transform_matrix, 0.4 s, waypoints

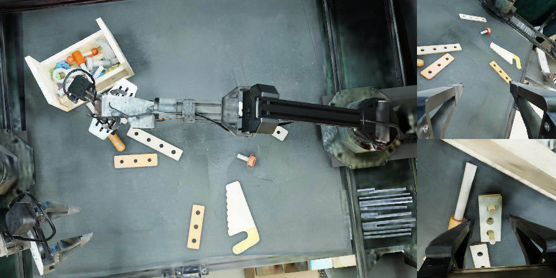R 115 143 15, 12 12 -99, 77 -63 1, 53. L -143 209 196, 17 -86 -49, -81 -40 43, 61. Camera -76 -63 1097, 9 -2 -100, -12 -99 0
right matrix: 0.623 0.773 0.117 0.115 0.764 -0.634 0.121 0.143 0.167 0.014 -0.986 0.015; gripper: 0.053
left matrix: 0.565 -0.807 0.170 -0.143 -0.320 -0.404 -0.857 0.209 0.760 0.430 -0.487 0.196; gripper: 0.061

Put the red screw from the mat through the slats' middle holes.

right matrix: 0.626 0.772 0.114 0.115 0.760 -0.636 0.137 0.143 0.178 0.001 -0.984 0.050
left matrix: 0.565 -0.807 0.171 -0.143 -0.320 -0.405 -0.856 0.210 0.761 0.429 -0.487 0.195
